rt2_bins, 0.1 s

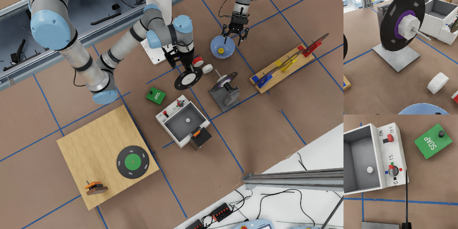R 358 -33 252, 22 0 -98, -97 4 -22, 3. L 301 302 152, 50 -44 -74, -66 -75 0, 75. Camera 787 -377 1445, -22 13 -97, 50 86 0

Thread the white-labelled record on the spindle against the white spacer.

0 129 148 124 130 134 130 255 128 128 128 128 128 128 34
